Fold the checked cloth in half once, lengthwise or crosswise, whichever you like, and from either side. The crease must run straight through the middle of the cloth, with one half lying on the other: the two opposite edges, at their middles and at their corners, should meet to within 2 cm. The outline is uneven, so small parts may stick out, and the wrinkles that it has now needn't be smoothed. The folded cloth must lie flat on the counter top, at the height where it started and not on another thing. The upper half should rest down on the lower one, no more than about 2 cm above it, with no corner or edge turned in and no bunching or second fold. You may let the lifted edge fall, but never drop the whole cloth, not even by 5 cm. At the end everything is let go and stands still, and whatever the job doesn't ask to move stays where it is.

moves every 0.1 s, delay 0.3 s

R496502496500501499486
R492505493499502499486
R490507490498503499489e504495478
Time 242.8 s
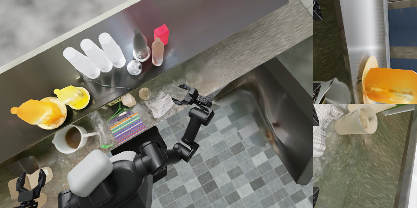C583 R530772307429557541551503586093e539752205 L315736185485526595599499516092e399754110

R489507490499503498495e508492475
R490509487498502497500
R489508488498502498500
R489507489498503499500e502494481
R489507489499503499489e504492480
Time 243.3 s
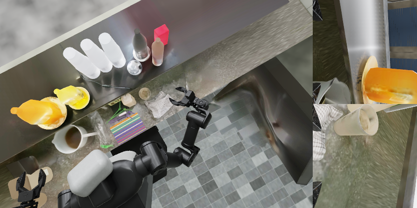C583 R526774304432559544555502583079e539751198 L315736185485526595599499516092e399754110

R490509487498502498489
R489508489498502498491
R489507490
R489507489499502499500
R490507490499503499500e501493483
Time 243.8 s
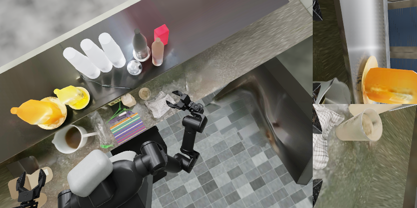C583 R521777299436562546560503580070e539749189 L315736185485526595599499516092e399754110

R489507490499502499500e505490483
R490509488498501498489
R489508488498502498489
R489507489498502499491
R489507490499502499500e503490485
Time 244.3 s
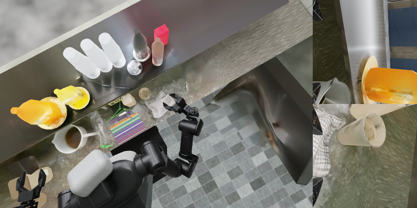C583 R516780295439563548563502578067e538747182 L315736185485526595599499516092e399754110

R490508490499502499500e506487484
R489509487498502498500
R489508489498502499500
R488508490499502499488e504489487
R490509490499502499488e508485487
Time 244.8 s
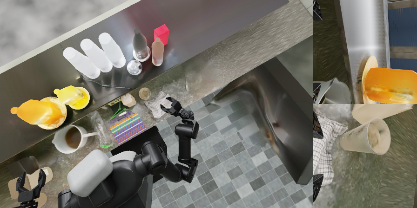C583 R511783290443566549567502575057e537744175 L315736185485526595599499516092e399754110

R490510487498501498491
R490508489498502498500
R489508489
R489508490499502499500e509484490
R490509490499503499500e513481491
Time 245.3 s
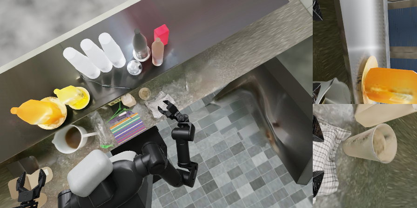C583 R507787286447568550570501572046e538740169 L315736185485526595599499516092e399754110

R490510487498501498494
R489510489498501499494
R489510491498502499495
R490510491499503499500e510485496
R490509490499503499500e515482496
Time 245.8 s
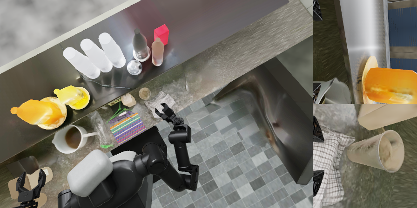C583 R502791281451570551573501569043e540734165 L315736185485526595599499516092e399754110

R492511487498501498500
R491509490498501499500
R493506493
R494507495499501499500e514487504
R496508496e518484506
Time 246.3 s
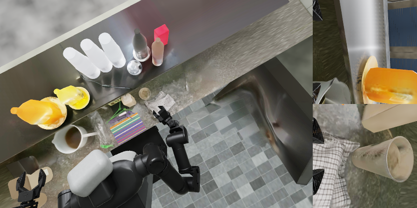C583 R498796277455572553576500565040e542730163 L315736185485526595599499516092e399754110

R496509493499500499500
R497509494
R496507495499501500500e510491505
R497507496e514489507
R497507495
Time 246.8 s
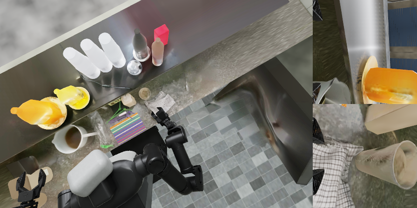C583 R496799276457573553577500563040e546726164 L315736185485526595599499516092e399754110

R497507495499501500500
R498505497
R498505497e511492507
R498505498e513490509
R499506495499500499500
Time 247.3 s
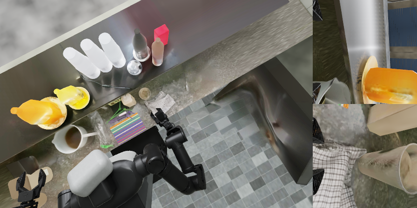C583 R494802274458573553578500562040e549724165 L315736185485526595599499516092e399754110

R498505496
R497505496
R497505497499500499500e507496506
R498505497e508495507
R498505496
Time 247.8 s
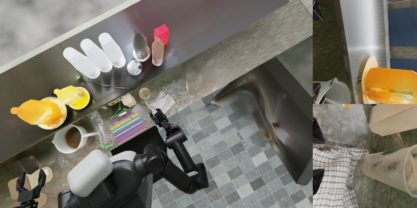C583 R493803273459574554579500561040e552722167 L315736185485526595599499516092e399754110

R499505496499501500500
R499503498
Re503498502
Re503498503
hold
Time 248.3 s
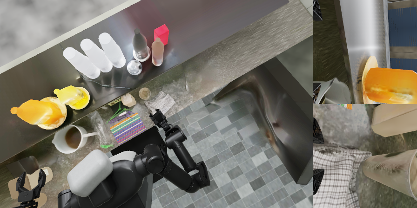C583 R493805272460575553579499561040e553721169 L315736185485526595599499516092e399754110

hold
hold
R500502500
R500504501
R499504502
R498503503
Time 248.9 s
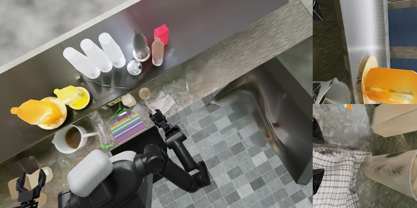C583 R492806272460575553580500560040e554721169 L315736185485526595599499516092e399754110

R498502503
R499502503
R499503503e504499506
R498504503e504500507
R498504501
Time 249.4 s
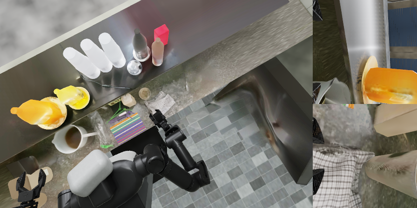C583 R492808272460575553580500560040e554722170 L315736185485526595599499516092e399754110

R498503501
R498502502
R499503503
R499503503
R499504502
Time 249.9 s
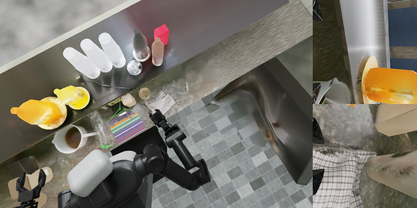C583 R492810273460575553580500560040e554722172 L315736185485526595599499516092e399754110

R499503501
R499504501
R499505502
R500500500
R500500500
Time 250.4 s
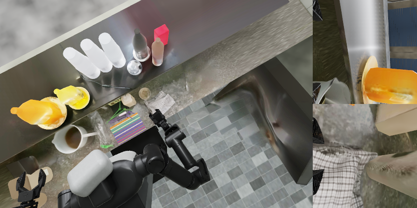C583 R491811274460574553580500560040e554723173 L315736185485526595599499516092e399754110

hold
hold
R501497500500500500460
R501494500500500500460
R500495500500500500470
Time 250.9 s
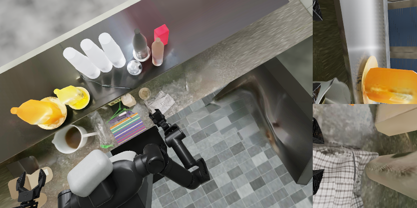C583 R491811274460574553580500561040e554724173 L315736185485526595599499516092e399754110

R501499500500500500489
R500499500500500500492
R500499500500500500492
R505483501499501503492
R509466502499501506492
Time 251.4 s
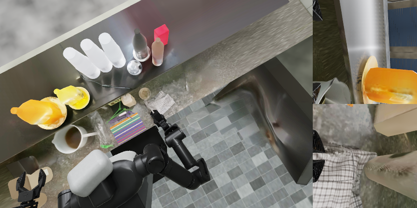C583 R491810274460574553579500561009e554723172 L315736185485526595599499516092e399754110

R518461508498501507492
R523465511496501508492
R529470518496502509492
R533475521494502510492
R528485519496501507492
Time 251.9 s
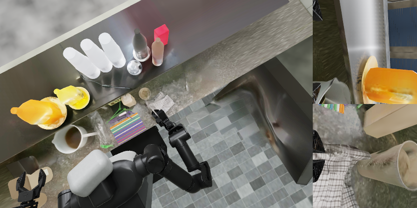C583 R494798274452572550579511560009e556718170 L315736185485526595599499516092e399754110

R520491517499501505492
R513496511498501505492
R513496511498501504492
R513496511497500504492
R511496509498500504492
